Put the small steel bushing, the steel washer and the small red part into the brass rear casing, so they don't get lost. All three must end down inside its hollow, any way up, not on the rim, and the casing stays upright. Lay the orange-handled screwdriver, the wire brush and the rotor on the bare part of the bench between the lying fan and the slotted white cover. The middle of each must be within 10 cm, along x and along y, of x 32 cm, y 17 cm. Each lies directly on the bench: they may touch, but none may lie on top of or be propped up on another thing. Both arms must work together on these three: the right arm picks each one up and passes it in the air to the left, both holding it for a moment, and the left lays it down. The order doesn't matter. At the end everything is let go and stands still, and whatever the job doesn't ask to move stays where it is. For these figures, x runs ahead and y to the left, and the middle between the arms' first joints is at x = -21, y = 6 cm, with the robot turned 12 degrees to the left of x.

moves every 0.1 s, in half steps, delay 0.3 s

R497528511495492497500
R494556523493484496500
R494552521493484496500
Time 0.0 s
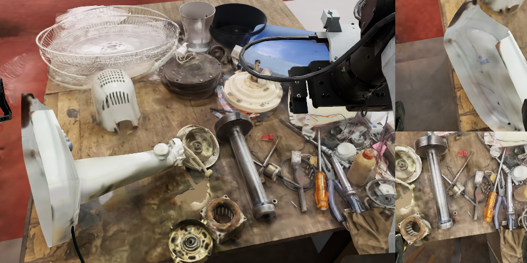C548 R546595347496589546600502506098 L409594340496588548600501506098

R492556528494480495493
R490558534496478493493
R490548528496480495500
R488556531494478495500
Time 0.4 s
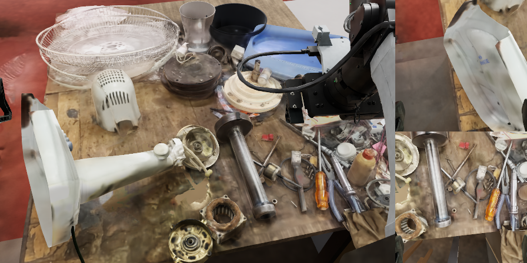C548 R546602348494591541599501511097 L409594340496588548600501506098

R491560534496476493500
R489572533491472492492
R487578533489470493492
R489574533491468492493
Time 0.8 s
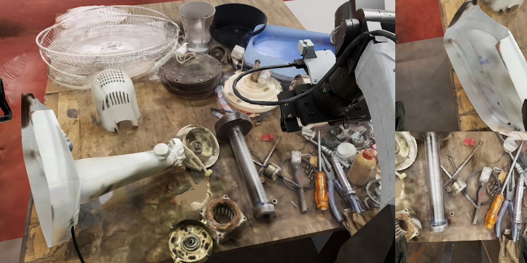C548 R545611352493593537598500519092 L409594340496588548600501506098

R490570530491468492500
R490564528491468492494
R492564528491468492500
R490564522489468493494
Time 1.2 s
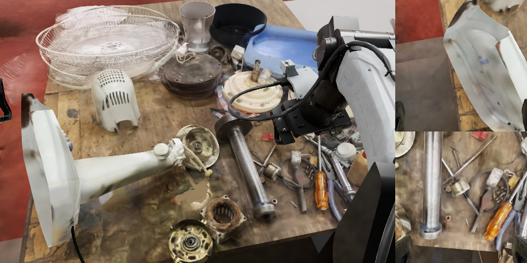C548 R544624356491595529595499532082 L409594340496588548600501506098

R491562517489468491500
R492558515487468491495
R491556513487468491500
R493552511485468492494
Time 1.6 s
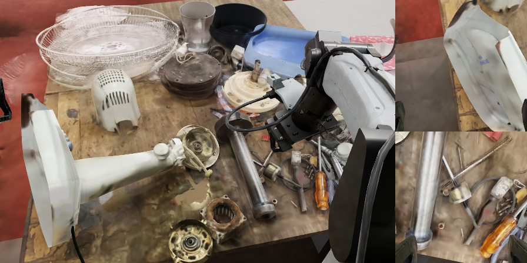C548 R543634361490597523589498545075 L409594340496588548600501506098

R493548511485468492500
R494540508487468491494
R495532512489470493500
R497516509492476494500
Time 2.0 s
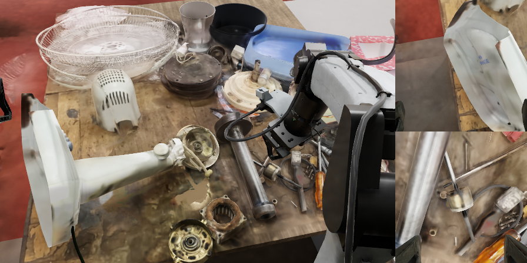C548 R542644363491598515582499558068 L409594340496588548600501506098

R497512509492478494500
R495512506490478495500
R494514502490478495500
R493516498488480495493
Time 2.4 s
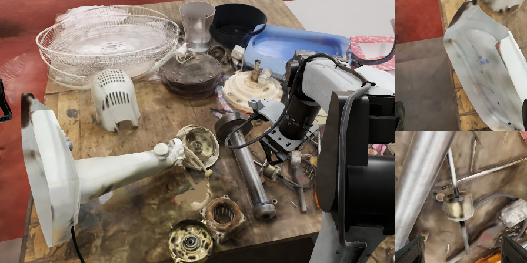C548 R542649365493599510574499567064 L409594340496588548600501506098

R494516493486480496493
R494510495489484497500
R494510493489488497500
R495510491491492498500
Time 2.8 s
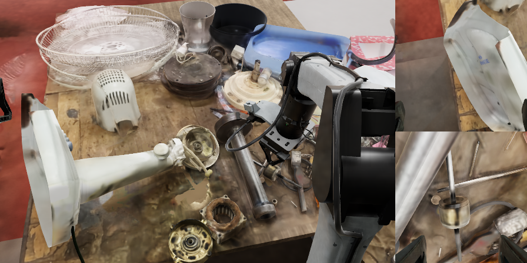C548 R542652366495600507568499574059 L409594340496588548600501506098

R493506492491494498500
R495504491492496500500
R495504491492496500500
R496502493494496500500
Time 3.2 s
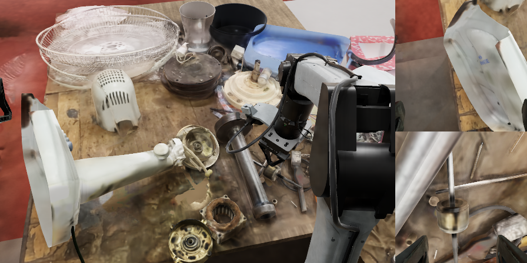C548 R542654367496600505565499576057 L409594340496588548600501506098

R494502493494496500500
R494502493494496500500
R496502493494498500500
R498500492
R500498494
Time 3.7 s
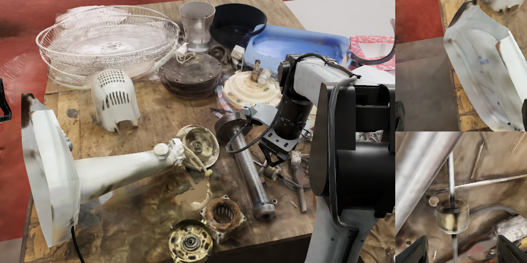C548 R542654367496600504564499577057 L409594340496588548600501506098

R499498496
hold
hold
hold
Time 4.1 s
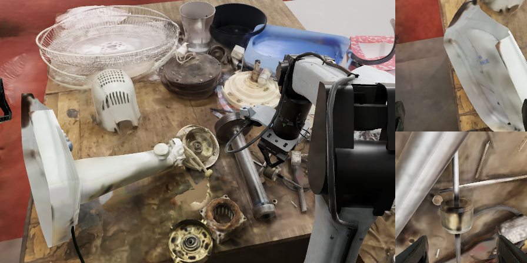C548 R542654366496600502563501577057 L409594340496588548600501506098

hold
R503528495500498500500
R503558489
R502572487
R503574491499498498500
R506558505
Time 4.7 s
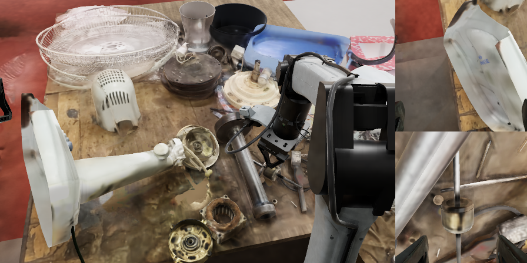C548 R541655366496600502563501578057 L409594340496588548600501506098

R505550509
R504534507
R503522503
R502512501502500501460
